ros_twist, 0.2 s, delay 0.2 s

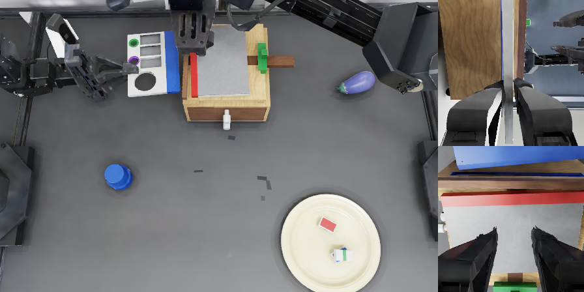R 236 45 161, 0 3 -100, 100 -2 0, 29. L 222 175 90, 10 -100 -1, 2 0 100, 7. Camera -116 8 679, 30 1 -95, -1 -100 -1

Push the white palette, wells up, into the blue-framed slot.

right_twist: {linear: {x: 0.000, y: 0.000, z: 0.000}, angular: {x: 0.00, y: 0.00, z: 0.00}}
right_gripper: {position: 0.030}
left_twist: {linear: {x: -0.002, y: -0.001, z: 0.001}, angular: {x: 0.00, y: 0.00, z: 0.00}}
left_gripper: {position: 0.000}
